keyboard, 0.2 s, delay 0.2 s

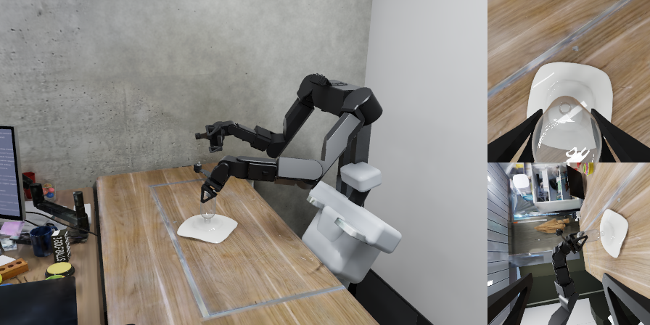R -154 603 1915, -20 11 -97, 10 99 9, 84. L -150 715 1555, -51 85 13, 25 1 97, 57. Camera 858, 0 34 94, 100 0 0

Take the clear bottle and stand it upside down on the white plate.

L> a2 f1 x5
